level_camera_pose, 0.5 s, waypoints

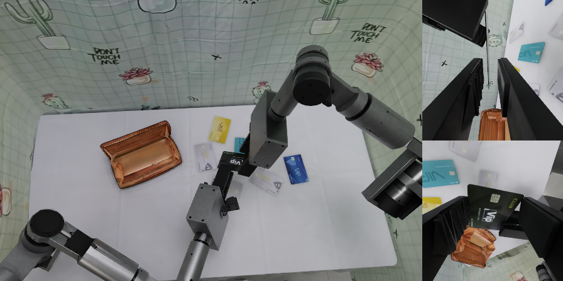R 83 662 229, -27 93 -25, -11 -29 -95, 55. L 35 683 203, 32 25 92, 19 93 -31, 16. Camera 832, 0 92 39, 100 0 0
R521666307473593475489471405055 L509671301532525592519593469016

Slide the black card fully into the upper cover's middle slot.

R521666307473593475489471405050 L510671304532525592519593469014
